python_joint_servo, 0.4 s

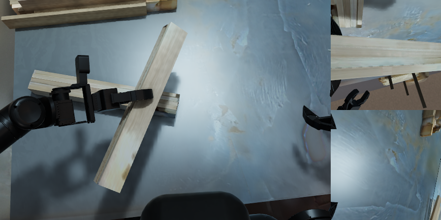R joints 16 -17 -44 -132 11 53 74, 365 -448 146, 75 29 -59, 37 -93 1, 94. L joints 89 117 72 -108 139 31 -8, 420 48 192, 15 -90 -40, -22 -43 88, 54. Camera 145 28 1012, 26 -3 -96, -12 -99 0
right.servo_j([0.287, -0.298, -0.764, -2.312, 0.192, 0.932, 1.300])
right.gripper.move(0.094)
left.servo_j([1.545, 2.040, 1.259, -1.888, 2.434, 0.540, -0.148])
left.gripper.move(0.054)

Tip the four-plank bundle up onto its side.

left.servo_j([1.648, 2.023, 1.283, -1.948, 2.612, 0.309, -0.229])
left.gripper.move(0.013)
